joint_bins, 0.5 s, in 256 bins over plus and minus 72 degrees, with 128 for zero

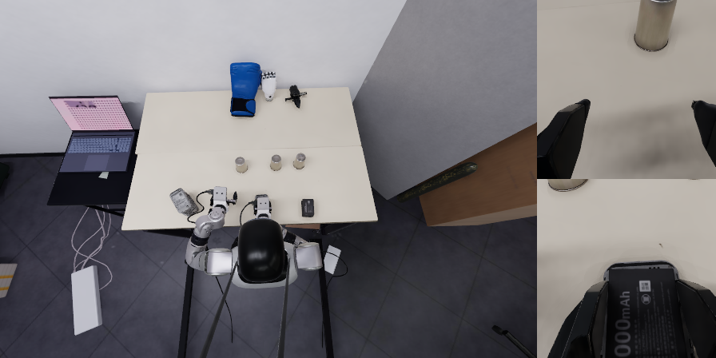R joints -16 -5 52 -20 42 29 -71, 261 5 30, 84 4 -54, 0 -100 -7, 48. L joints -12 39 5 -43 -87 66 53, 287 158 104, 81 -11 -58, -14 -99 0, 73. Camera 0 -15 1006, 35 -2 -94, -6 -100 0

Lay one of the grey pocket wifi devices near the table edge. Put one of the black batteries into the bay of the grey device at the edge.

131 125 129 126 127 126 129 123 128 128 128 128 128 128 128 227
